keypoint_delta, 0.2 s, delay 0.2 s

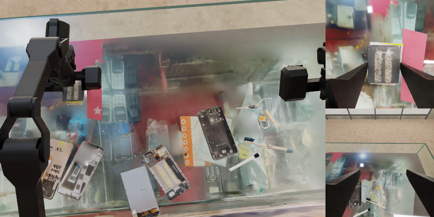R 305 621 381, -10 63 77, 99 1 12, 86. L -260 902 485, -1 99 14, 100 0 5, 58. Camera 920, 0 91 42, 100 0 0

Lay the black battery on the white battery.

R500500500 L500501500515500500486500499
